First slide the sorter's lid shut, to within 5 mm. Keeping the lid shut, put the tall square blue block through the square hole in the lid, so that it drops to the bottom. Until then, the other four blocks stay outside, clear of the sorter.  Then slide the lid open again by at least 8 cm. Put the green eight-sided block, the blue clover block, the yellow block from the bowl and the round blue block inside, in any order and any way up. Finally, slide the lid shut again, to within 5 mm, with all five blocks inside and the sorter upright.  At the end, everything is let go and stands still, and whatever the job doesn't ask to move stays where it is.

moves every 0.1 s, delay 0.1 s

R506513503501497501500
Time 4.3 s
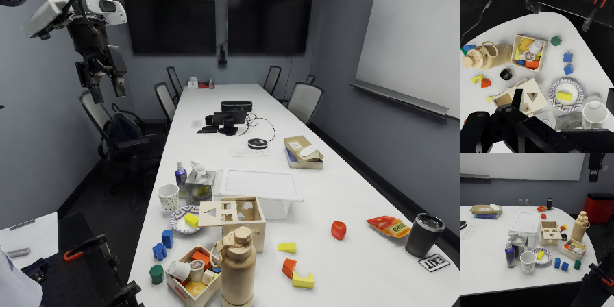C527 R429535381519595476415528544087e364458289

R512527506502495503500
R514530507502494503500
R518537508502493504500
R520540510503491504500
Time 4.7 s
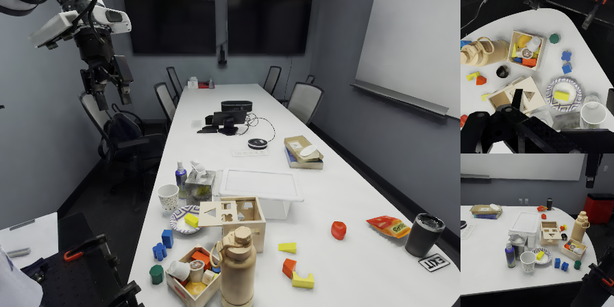C527 R431542382518596478413526541087e366457291

R523543511503490504500
R519533508502492503500
R520533508502492503500
R521534510503492503500
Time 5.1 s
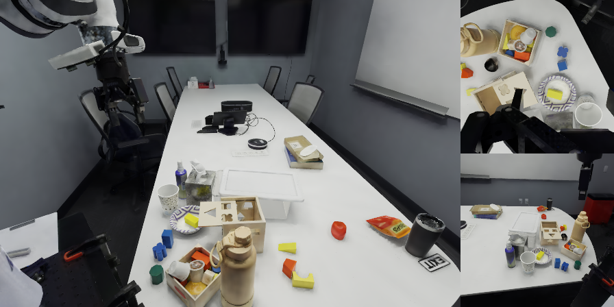C527 R436553385515597482409521535087e371455295

R524539511503490503500
R521532507502492502500
R522534507502492502500
R523536509502492502500
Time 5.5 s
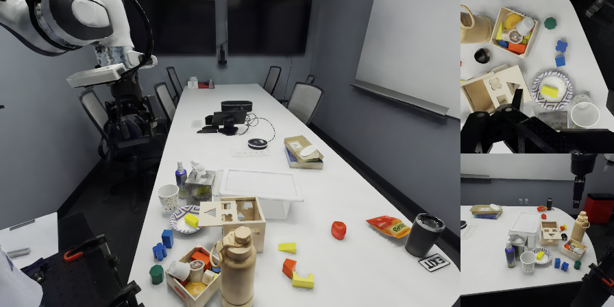C527 R440563387513598486406517529087e376453300

R525541510503491503500
R521533508502492502500
R522535508502492503500
R523536509502491502500
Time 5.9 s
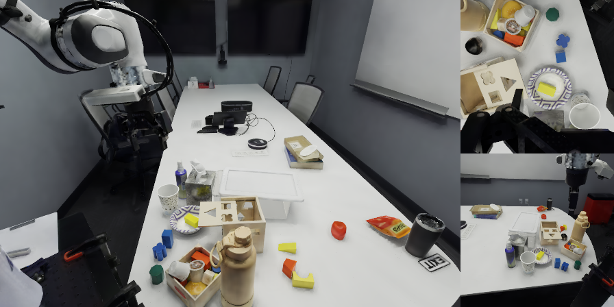C527 R445574389510599489403513523087e383452307

R526541510503490503500
R522533508502492502500
R521537507502492502500
R520538509502492502500
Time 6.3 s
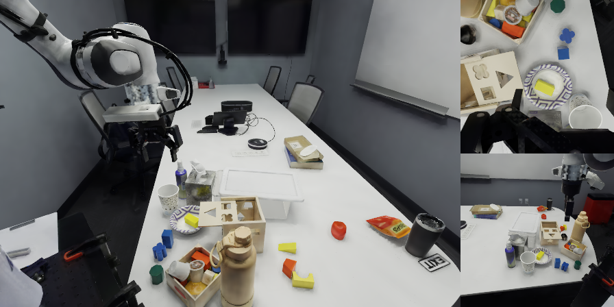C527 R449583391508599492402509517087e389452314

R522543510503490503500
R519534508502492502500
R518537508502492503500
R517538509503492503500
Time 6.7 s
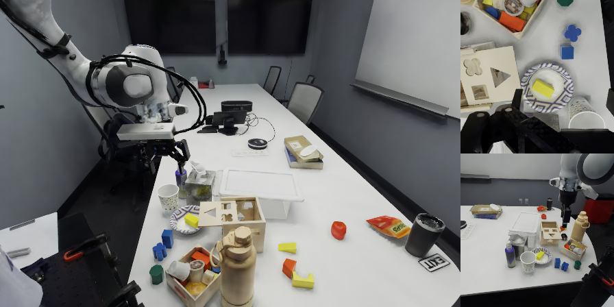C527 R453594392506600494401506509087e397454322

R516539510503492503500
R514536509503493503500
R512532508503494503500
R510527508503495503500
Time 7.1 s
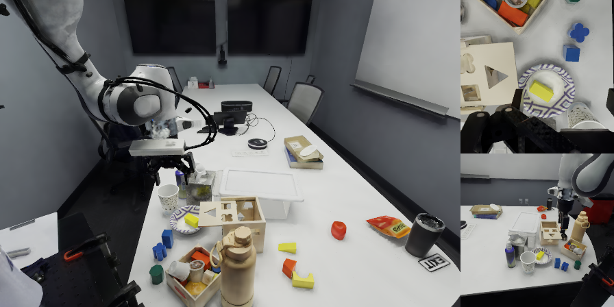C527 R455605393503600496400503501087e405457330

R509522507503496503500
R508517507503497502500
R507514507503497501500
R506512507502498501500
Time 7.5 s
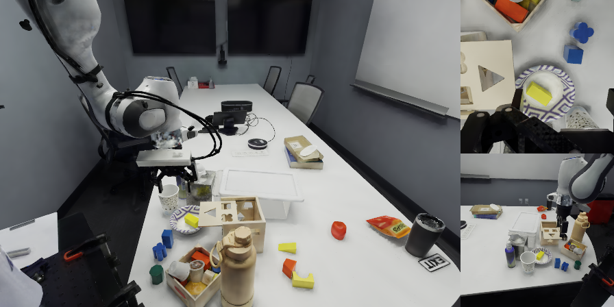C527 R456611393501600498400501498087e409459334

R506511506502498501500
R506510506502498501500
R506510506503498501500
R506507506503498501500
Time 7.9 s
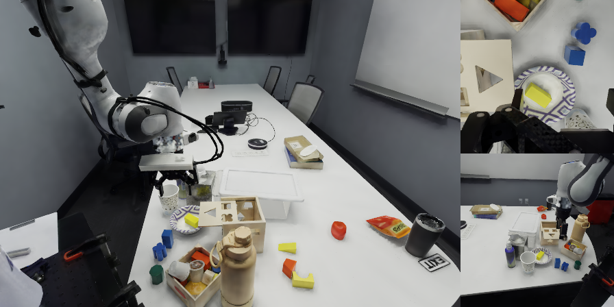C527 R456614393500600498400500496087e411460336

R505505506
R504502507
R504501507
R503500507
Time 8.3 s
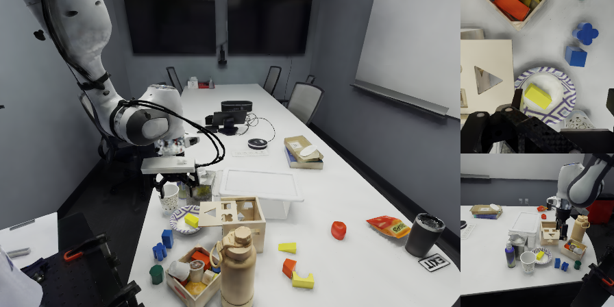C527 R457615393500600498400500495087e413461337

R504500506
R503501505
R503501503
R501501502
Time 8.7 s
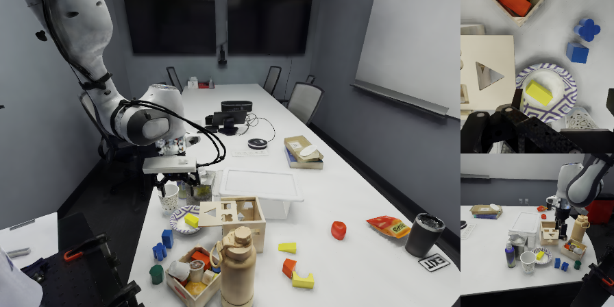C527 R458615395500600500400500494087e413461337

hold
hold
hold
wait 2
R500514500500501500485
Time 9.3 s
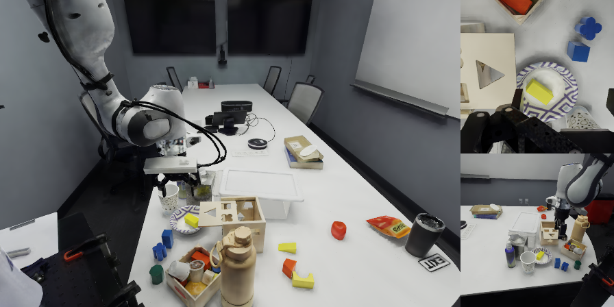C527 R458616395499600500400499494087e414462338

R500529501500501500485
R500530501499500500489
R501539501499500500482
R503544503499500499482
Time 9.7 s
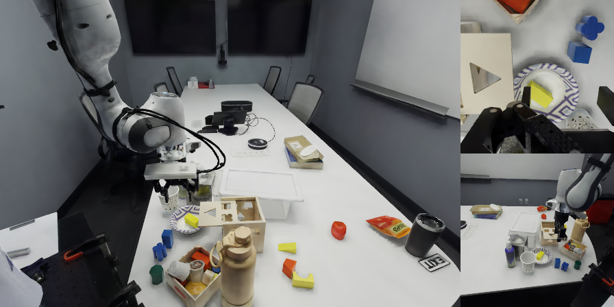C527 R457622395499600501400499494068e418465342

R504540503499500499486
R510541502
R516539502
R530528503
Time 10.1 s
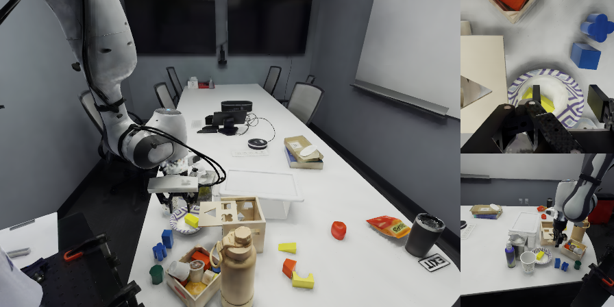C527 R458633396498600501400498495054e424472348

R541518503
R536509502
R537504500
R533502498
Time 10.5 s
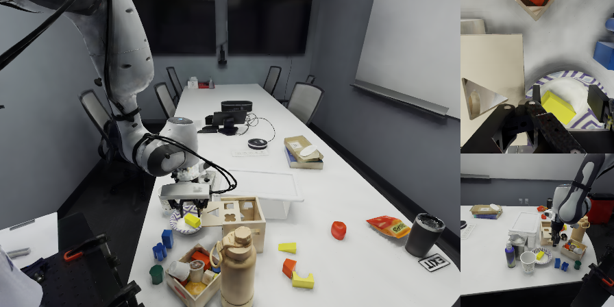C527 R466638397499600502400499496054e430477350

R531501498497498500500
R524501497497498500500
R521501497497498500500
R518501497497498500500
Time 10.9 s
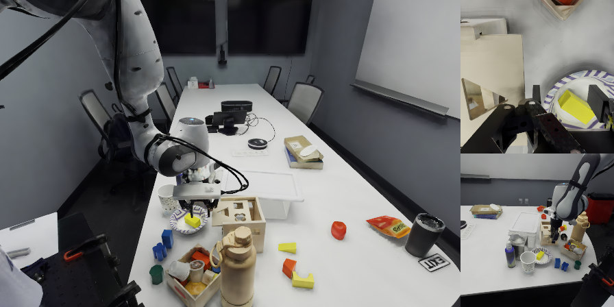C527 R475638398500600503400500496054e433479350

R516501497496498501500
R515500496496498501500
R514500496497498501500
R513500496497498500500
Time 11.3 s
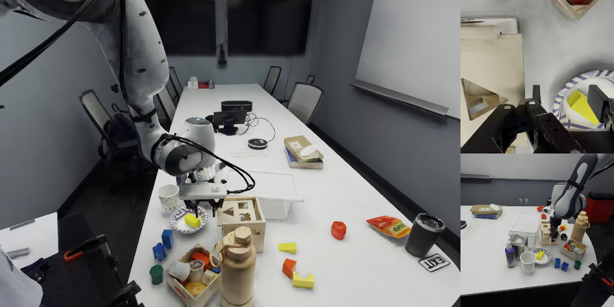C527 R479638398500600503400500496054e434480349

R513500496497498500500
R511500496497498501500
R508500496497498501500
R506500496497498501500
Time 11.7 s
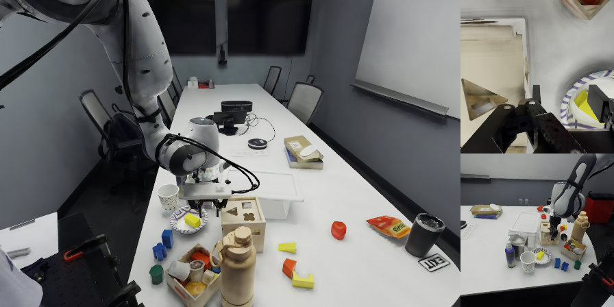C527 R482638398500600503400500496054e435481349

R503500496497498501500
R502500496497498501500
R502500496497498501500
R502499496497498500500
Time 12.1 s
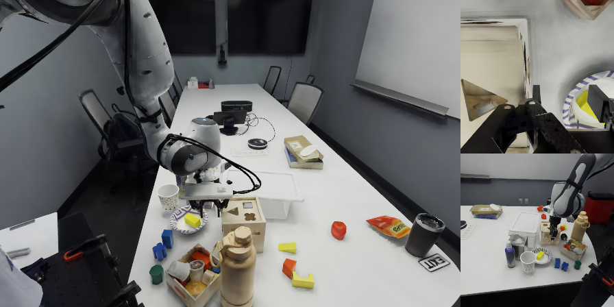C527 R482638398500600502400500496054e436481349

R502499497
R502499497
R501499498
R501499498
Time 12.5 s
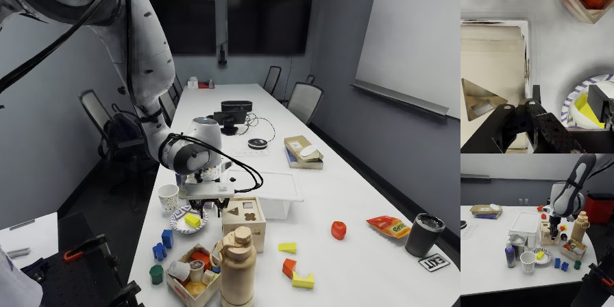C527 R482638398499600501400499493054e436481349

hold
hold
hold
hold
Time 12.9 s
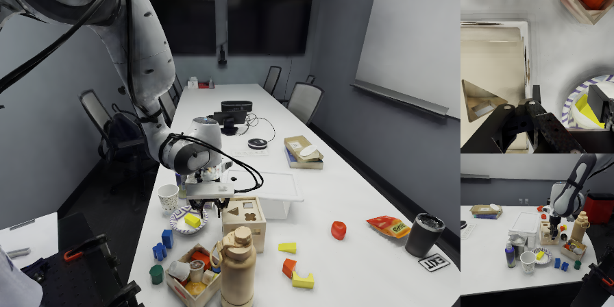C527 R482638397500600500400500494054e436481349

hold
hold
hold
hold
hold
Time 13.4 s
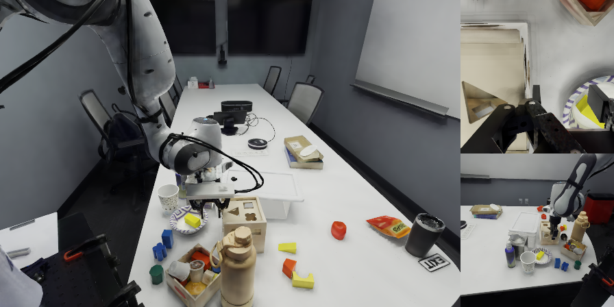C527 R482638397500600500400500494054e436481349

hold
hold
hold
R488491500500501500500
R476482499500502500500
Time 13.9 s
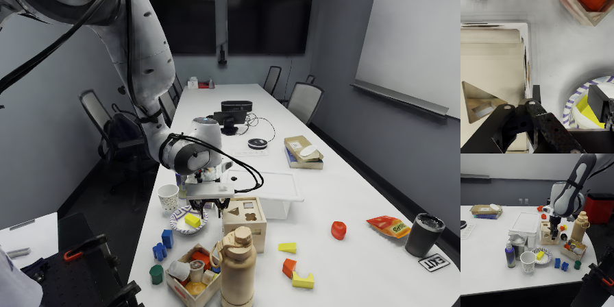C527 R482638397500600500400500495054e435480349

R463478496500503500500
R453475492500503501500
R453477489500503501500
R451480487501503500500
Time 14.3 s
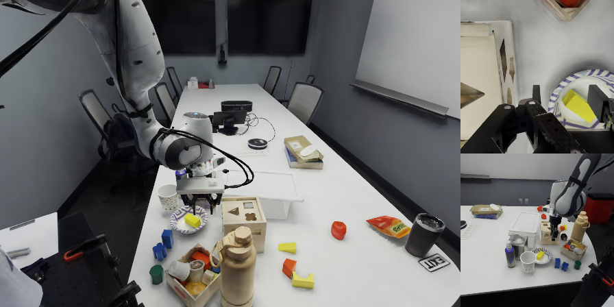C527 R473633397499600499400499497054e430476348

R449483486501504500500
R452487487502504500500
R453490487502504499500
R457492488502503499500
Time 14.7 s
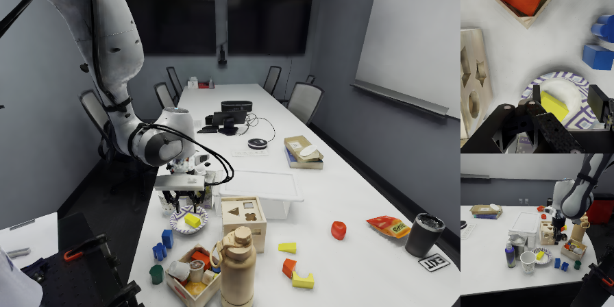C527 R459630395499600498400499500054e423470347

R461494489502503499500
R467495490502503499500
R478495492502502499500
R485500493502502499500
